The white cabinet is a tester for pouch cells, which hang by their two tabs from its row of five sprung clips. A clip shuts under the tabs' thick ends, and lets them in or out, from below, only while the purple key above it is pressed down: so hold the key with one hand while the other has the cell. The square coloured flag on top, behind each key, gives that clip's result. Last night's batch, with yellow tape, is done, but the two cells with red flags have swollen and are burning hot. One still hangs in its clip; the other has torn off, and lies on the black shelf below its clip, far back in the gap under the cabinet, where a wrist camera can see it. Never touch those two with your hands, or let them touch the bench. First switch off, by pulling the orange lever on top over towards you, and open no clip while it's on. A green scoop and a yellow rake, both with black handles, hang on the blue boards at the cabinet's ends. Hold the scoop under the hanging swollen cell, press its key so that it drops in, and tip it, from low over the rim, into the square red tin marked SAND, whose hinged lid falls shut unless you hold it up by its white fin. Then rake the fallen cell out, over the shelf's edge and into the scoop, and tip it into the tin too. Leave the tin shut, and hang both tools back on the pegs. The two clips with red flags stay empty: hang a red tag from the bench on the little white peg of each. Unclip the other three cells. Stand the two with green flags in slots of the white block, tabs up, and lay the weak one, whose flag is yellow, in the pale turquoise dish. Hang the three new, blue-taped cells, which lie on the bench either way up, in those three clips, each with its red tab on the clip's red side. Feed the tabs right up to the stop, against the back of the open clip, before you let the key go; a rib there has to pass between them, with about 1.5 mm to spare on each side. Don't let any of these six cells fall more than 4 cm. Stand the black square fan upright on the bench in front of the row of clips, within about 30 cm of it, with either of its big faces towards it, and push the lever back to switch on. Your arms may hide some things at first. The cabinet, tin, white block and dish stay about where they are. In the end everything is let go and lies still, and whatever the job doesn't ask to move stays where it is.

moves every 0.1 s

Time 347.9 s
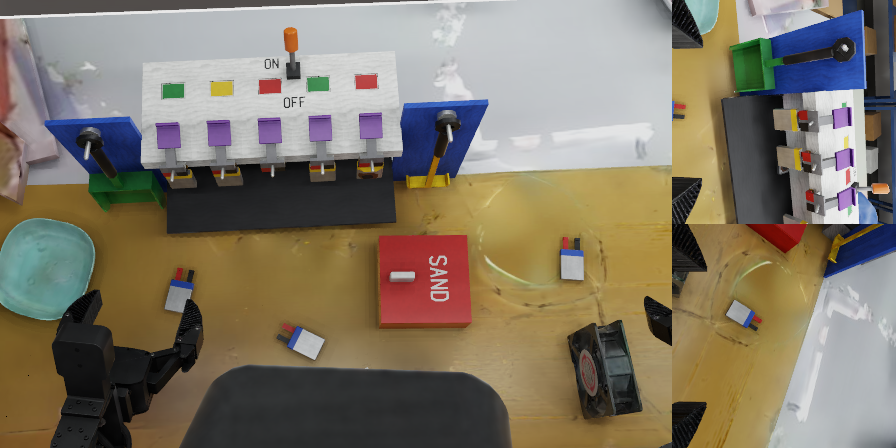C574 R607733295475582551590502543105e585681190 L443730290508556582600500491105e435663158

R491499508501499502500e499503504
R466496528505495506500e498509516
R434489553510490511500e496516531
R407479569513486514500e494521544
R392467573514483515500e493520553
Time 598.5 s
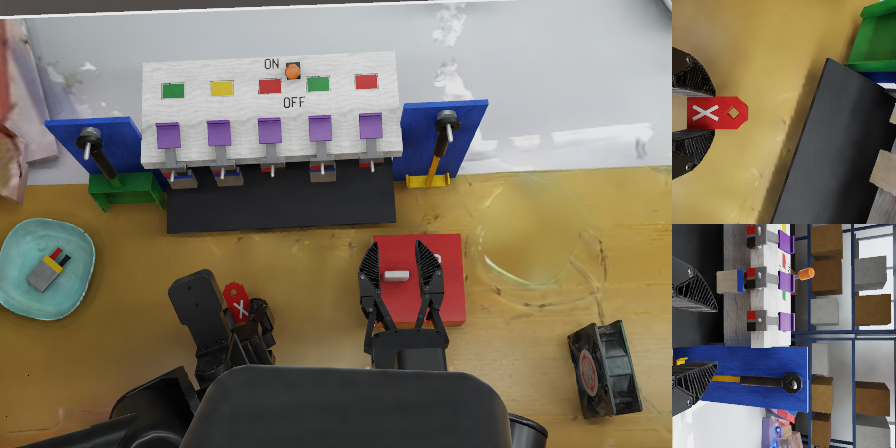C574 R519724303494521597600501506045e600682219 L469757290493583556594486532029e399678224

L508474543522508508490e512509502
L508471541522507509490e512509501
L510469536522507509490e513509501
L511469531521506509490e512508501
L510470526519505509490e511508501
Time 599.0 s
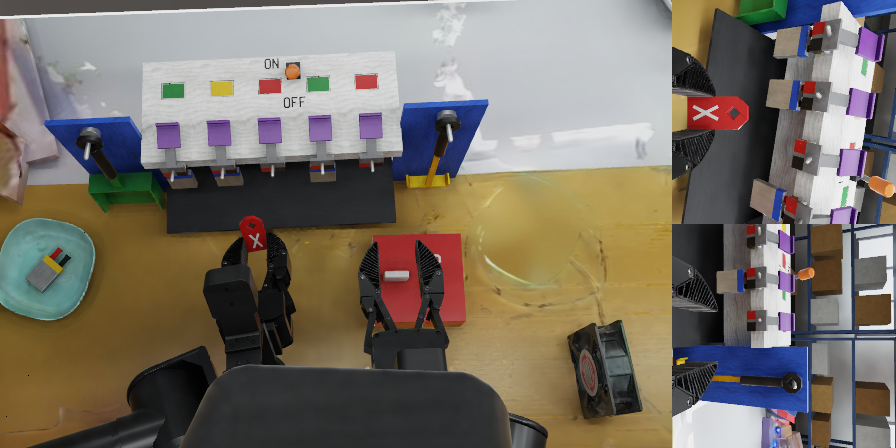C574 R519724303494521597600501506045e600682219 L475740309493552585598490515029e405682224

L511471522517505509490e510507501
L510473518515505508490e509506501
L509477514513504507490e508505501
L507482510510502506490e507504501
L506488507507502504490e506503500
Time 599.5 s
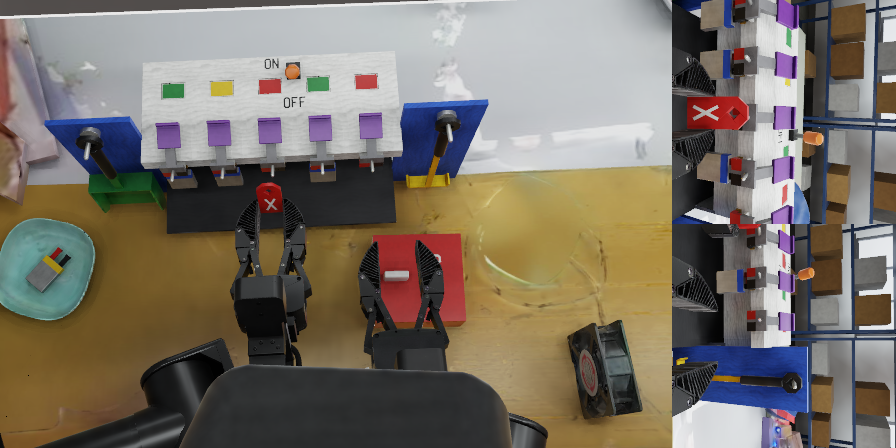C574 R519724303494521597600501506045e600682219 L480727317495529595600499506029e408684225

L503493504505501503490e503502500
Le502501500
hold
hold
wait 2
L500502504499500500490
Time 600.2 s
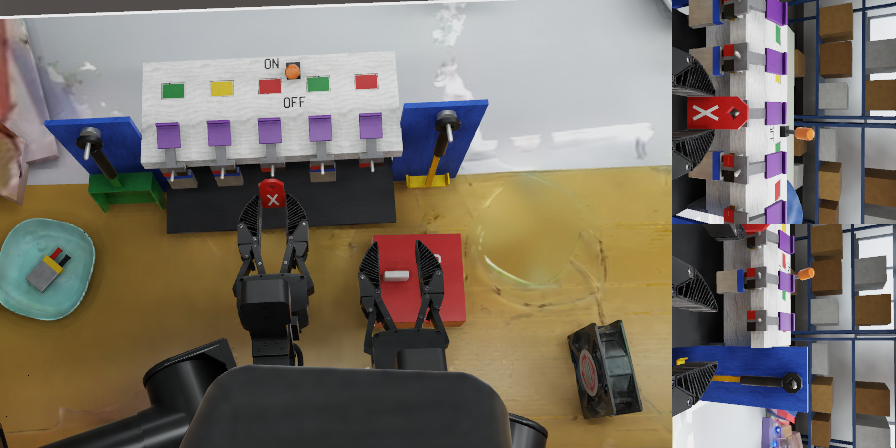C574 R519724303494521597600501506045e600682219 L481726318495526596600500506029e409685225

L500505508498499501490
L500503507
L500500503
L499501503
L499502506
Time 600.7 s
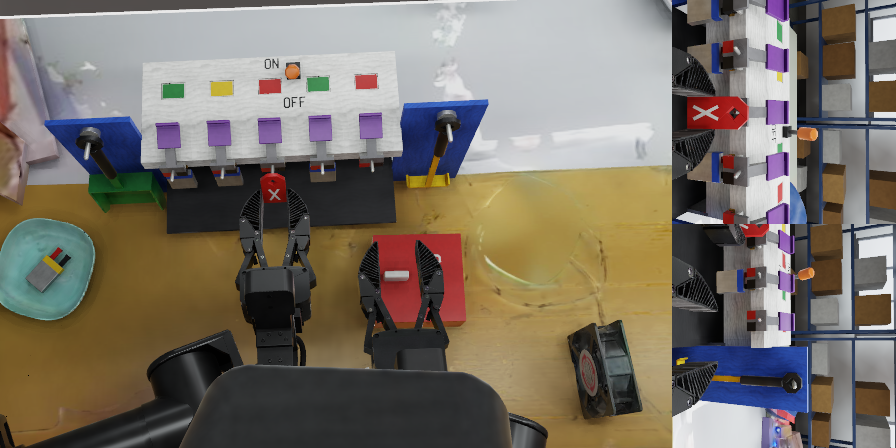C574 R519724303494521597600501506045e600682219 L481727320493528596600501506029e411685226

L498503508
L498503508
L499503507
L500502507
L499501505
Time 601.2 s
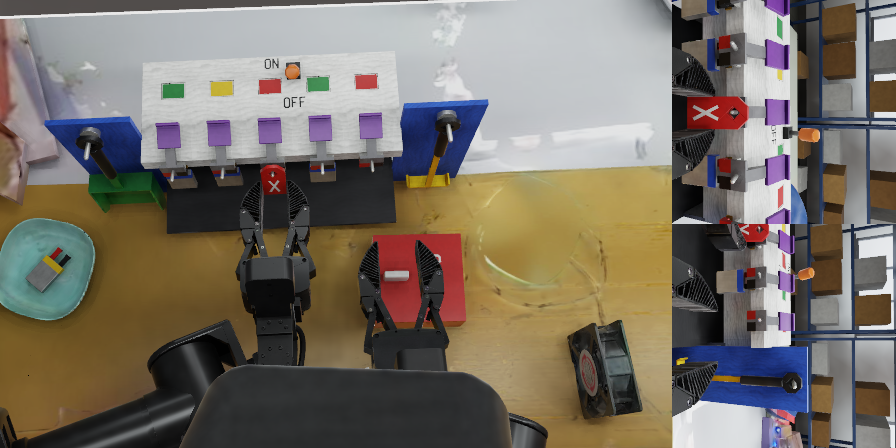C574 R519724303494521597600501506045e600682219 L481729323493528596600501506029e412686227

L499500503
L500501501
L500502500
L500502500500500499514
L500501500500500499513
